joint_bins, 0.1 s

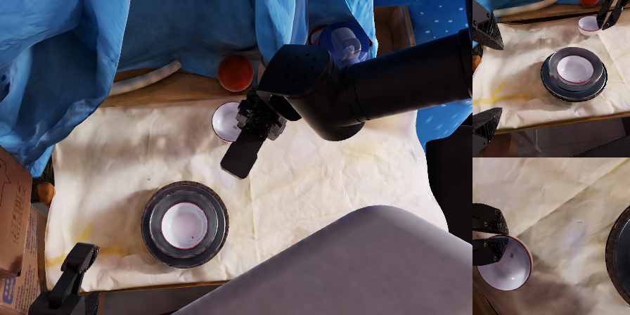R joints 94 -153 -57 -95 -1 25 42, 461 -87 32, 18 8 -98, 67 72 18, 4. L joints 37 97 -28 -163 -26 60 -8, 255 228 147, 54 -22 -81, -75 30 -59, 80. Camera 150 26 889, 29 -8 -95, -25 -97 0

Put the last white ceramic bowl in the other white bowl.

128 128 128 128 128 128 128 0 128 128 128 128 128 128 128 220
